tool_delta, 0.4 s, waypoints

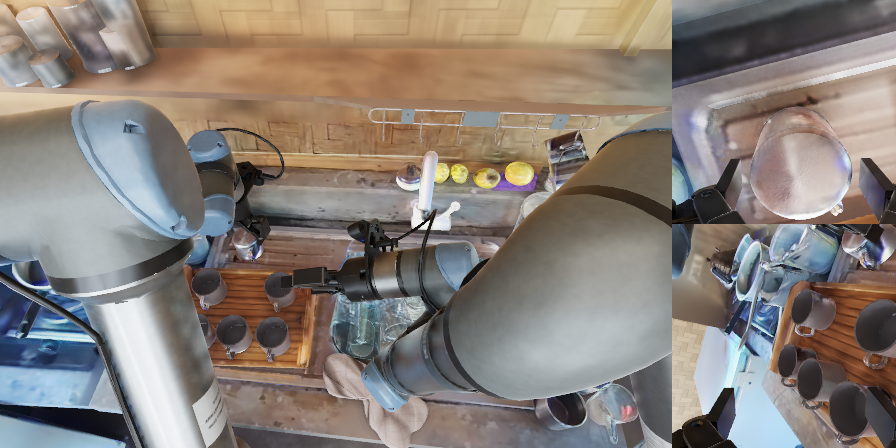R -106 667 333, -88 45 15, 48 84 27, 87. L -264 818 544, 0 100 0, 94 0 -33, 80. Camera 870, -4 82 58, 100 5 0

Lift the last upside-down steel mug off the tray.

R504497506502503486501 L500500515500500500499
